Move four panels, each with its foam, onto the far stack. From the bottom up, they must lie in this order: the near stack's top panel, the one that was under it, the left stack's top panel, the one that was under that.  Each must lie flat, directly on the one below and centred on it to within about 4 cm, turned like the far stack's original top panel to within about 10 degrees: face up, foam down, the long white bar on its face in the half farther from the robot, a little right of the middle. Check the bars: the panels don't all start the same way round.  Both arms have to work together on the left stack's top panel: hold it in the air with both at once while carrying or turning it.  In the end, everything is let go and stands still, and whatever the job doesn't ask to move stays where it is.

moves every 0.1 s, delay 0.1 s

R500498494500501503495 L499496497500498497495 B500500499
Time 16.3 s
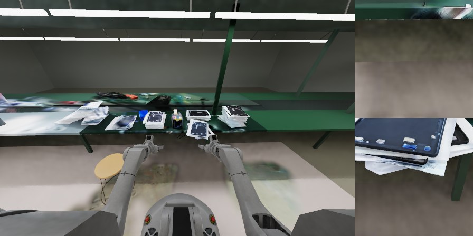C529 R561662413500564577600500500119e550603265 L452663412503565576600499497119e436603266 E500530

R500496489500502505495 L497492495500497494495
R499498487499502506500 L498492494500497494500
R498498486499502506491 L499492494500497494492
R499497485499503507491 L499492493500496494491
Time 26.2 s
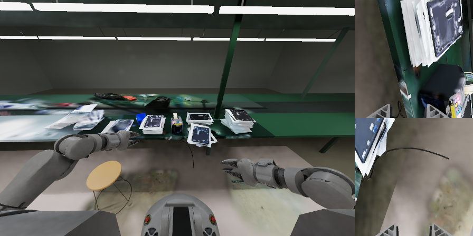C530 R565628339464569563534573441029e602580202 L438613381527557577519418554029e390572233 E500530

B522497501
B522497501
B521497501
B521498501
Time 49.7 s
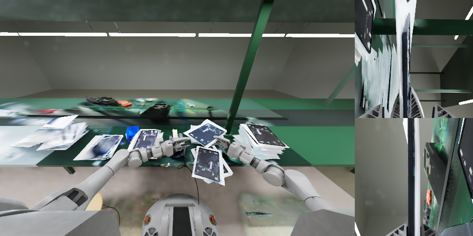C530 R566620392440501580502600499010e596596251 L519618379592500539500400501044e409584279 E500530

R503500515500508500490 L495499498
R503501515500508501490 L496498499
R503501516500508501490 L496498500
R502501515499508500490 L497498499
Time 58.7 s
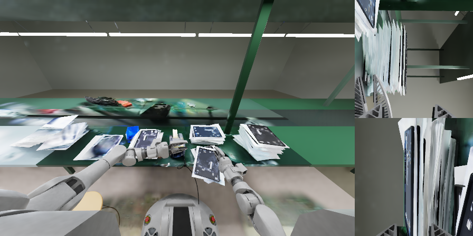C530 R570642383491514599502599487028e561600221 L517619371597500525499400502044e406576287 E500530

R500504483500501500500 L500499502
R500504483e492495488 L500499502
R500504483501501500500 L502501498500501501500
R501503484 L502501498
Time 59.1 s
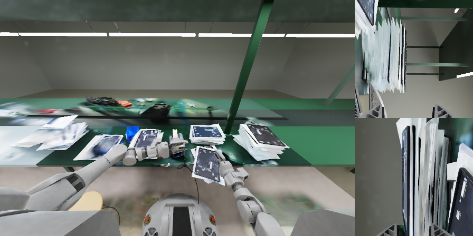C530 R569643378492512599502599488028e560598217 L517618371597500524500400501044e406575288 E500530

R501505484 L502501498500502500500
R501504483500502500500 L503501498
R501504483 L503500499
R500504483 L502500499500501500500
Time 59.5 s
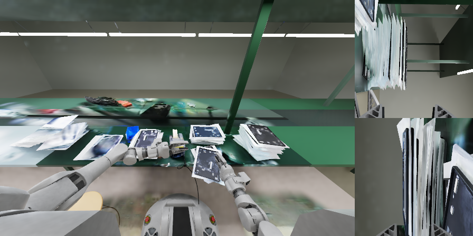C530 R569644372493512599501599488028e558597213 L517618371597500523500400501044e407574290 E500530

R500504483 L502501498500502501500e501495507
R500503483501501500500 L503501498
R500503482 L500498502
R500505484 L501499501501501500500
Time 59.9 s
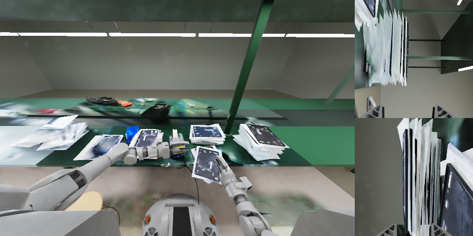C530 R568645366494511599501599490028e557595209 L518619370598500521500400501044e407574291 E500530

R500505484
R500503484500501500500 L502500500
R500503483 L502501498500501500500
R500504483501502500500 L503502498e502496507
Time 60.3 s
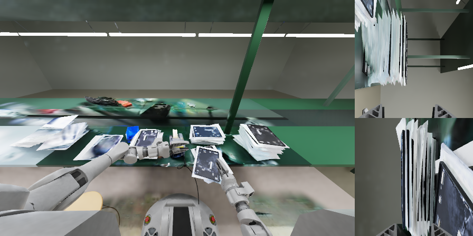C530 R568646361494511599501599489028e556593205 L518618370598500520500400500044e407573292 E500530

R500504482 L503501498500502500500e502495508
R500505482 L500498502
R500505482
R500503484 L502500499500501500500
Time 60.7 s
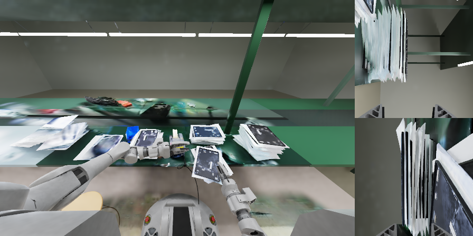C530 R567647355496509599501600491028e554590202 L519619369598500518500400500044e408572294 E500530

R500503484500501500500 L502500499
R500503484e492494493 L502501499500502500500
R500504483500502500500 L502502498e503495508
R501505482 L502500499
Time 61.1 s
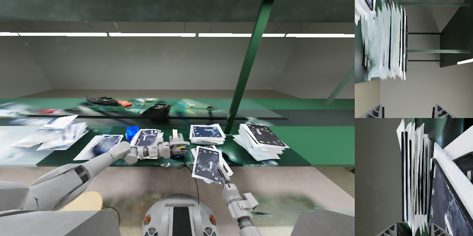C530 R566647350496509600501600491028e553588199 L520619368599500517500400500044e408572295 E500530

R501505482 L500498502501501501500
R500505483501501500500 L502498501
R500505483 L502500499
R500505484 L502501498499501500500
